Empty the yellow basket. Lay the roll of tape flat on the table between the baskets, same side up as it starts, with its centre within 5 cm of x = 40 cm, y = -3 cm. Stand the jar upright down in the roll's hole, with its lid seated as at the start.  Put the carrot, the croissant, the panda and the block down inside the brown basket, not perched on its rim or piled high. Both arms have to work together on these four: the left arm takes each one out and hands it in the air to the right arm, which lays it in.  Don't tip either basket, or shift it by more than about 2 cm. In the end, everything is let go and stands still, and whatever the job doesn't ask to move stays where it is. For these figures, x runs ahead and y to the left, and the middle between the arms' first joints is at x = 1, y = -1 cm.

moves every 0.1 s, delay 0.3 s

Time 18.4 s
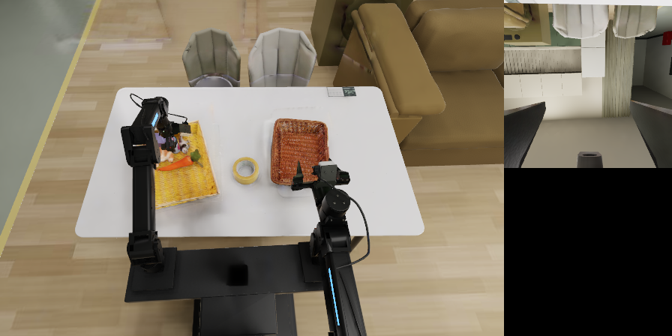C562 R547683352489509599401499489095 L411752414500600501480498598069

L502500502
L502500501
L502499501
L502499502
L501498503
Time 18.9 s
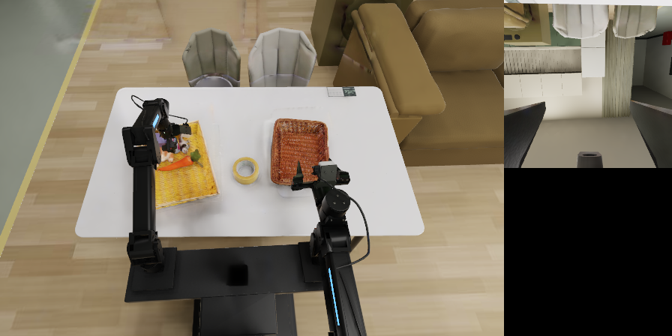C562 R547683352489509599401499489095 L411754414500600501480499598069

L500498502
hold
hold
L500500500500500501460
L500500499500500501460
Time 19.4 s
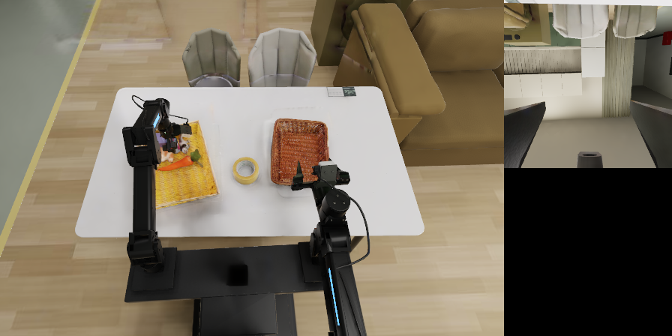C562 R547683352489509599401499489095 L411754414500600502480498598069

L500500500500500501460
L499499501500500501460
L499499500500500501460
L499502498499500500460
hold
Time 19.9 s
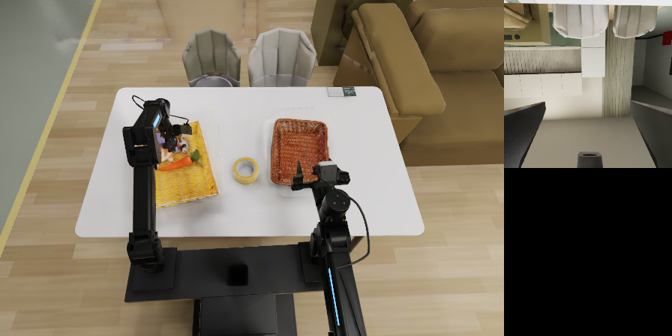C562 R547683352489509599401499489095 L411754414499600502480498598045

hold
L500500499
L500499499
L500487499
L500475500
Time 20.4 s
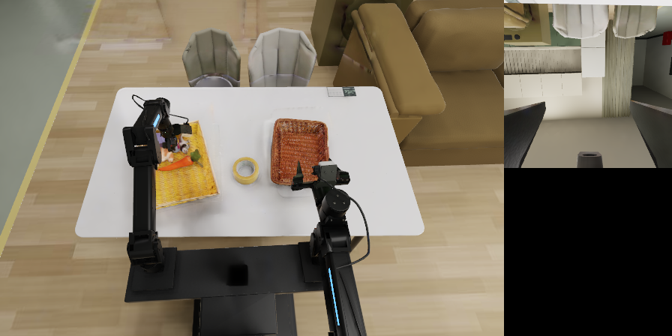C562 R547683352489509599401499489095 L411754414499600502480498598045

L506456498
L512442498
L522453494501496500490
L530471489500493500490
L523487490499494500490
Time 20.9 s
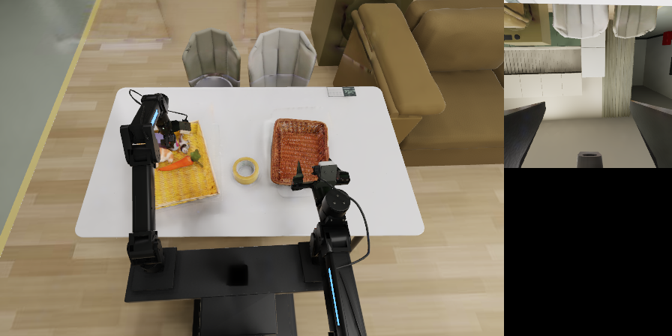C562 R547683352489509599401499489095 L412744413499600501480499598045

L523492492501492500490
L526493491502489500490
L534493491502487500490
L537495492503487499490
L536496491503487499490
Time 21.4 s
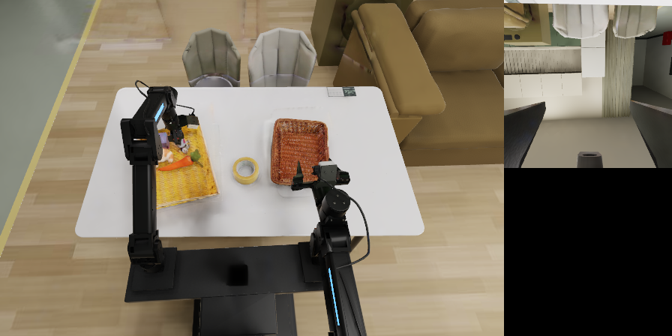C562 R547683352489509599401499489095 L424734408499600499471501596045

L534495492502486499490
L534495492502486499490
L535495491502487500490
L535495491502487500490
L534495491503486500490
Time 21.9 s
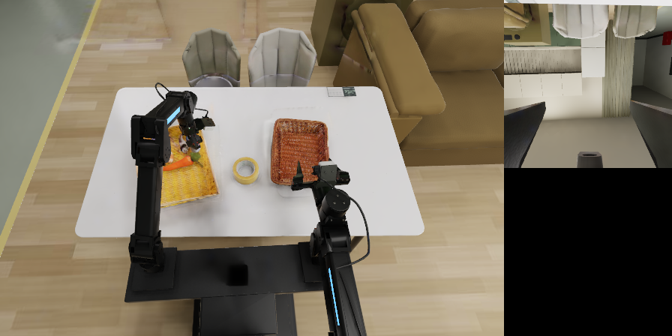C562 R547683352489509599401499489095 L441733402499600499453501589045

L534495491503486499490
L534495491503486499490
L535495491502486499490
L535496491502486500490
L535496491502487500490
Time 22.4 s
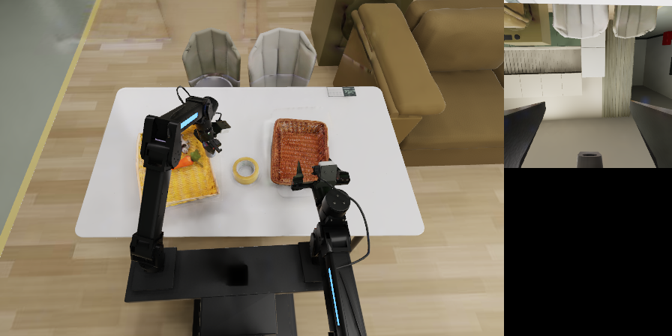C562 R547683352489509599401499489095 L457733395499600498437500578045

L534496490502487500490
L533497490502486500490
L533498490501486500490
L532500490501487500490
L528503490501488500490
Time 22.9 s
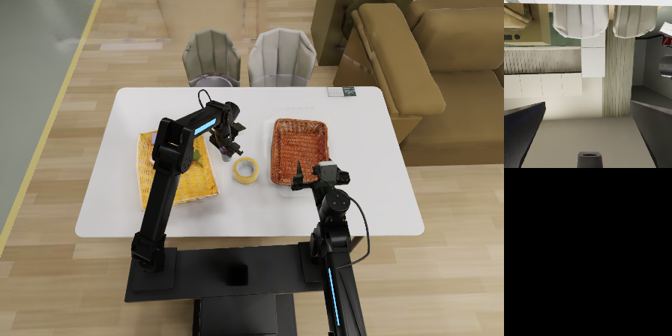C562 R547683352489509599401499489095 L474732389499600499424499565045

L520502494501491500490
L515505497501494500490
L511507499501495500490
L510508499502497500490
L509507500502498500490
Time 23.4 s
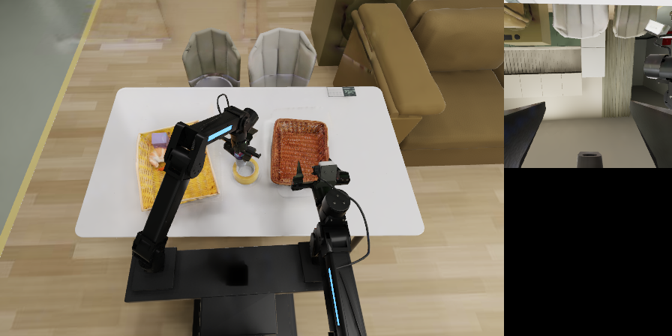C562 R547683352489509599401499489095 L488733384499600499414500552045

L507504502
L504505503
L502505504
L502507504
L501507504
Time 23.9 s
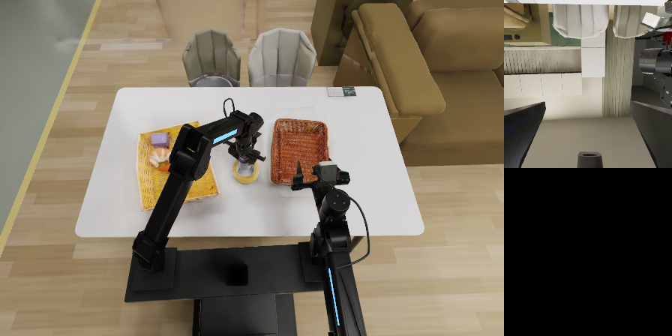C562 R547683352489509599401499489095 L492737382499600498413500549045

L501505503
L501502503
L501500504
L501499504
L501499504
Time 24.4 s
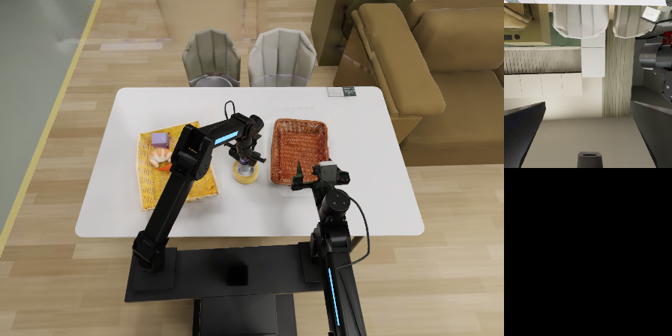C562 R547683352489509599401499489095 L492740381499600498413500548045

L501499503
hold
hold
hold
L500511501
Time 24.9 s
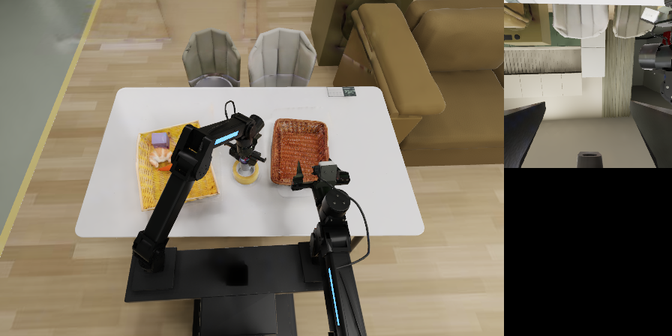C562 R547683352489509599401499489095 L492740382499600500413499548045

L500521502
L500518501
L499515501
L500514503
L500516502
L499513501
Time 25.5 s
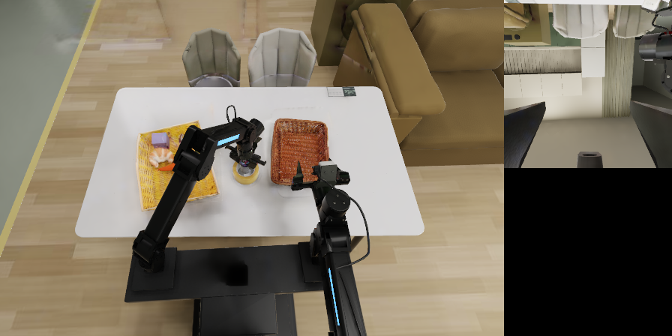C562 R547683352489509599401499489095 L492746382498600499413499548045

L499509501
L499507502
L499508501
L499508501
L499508501
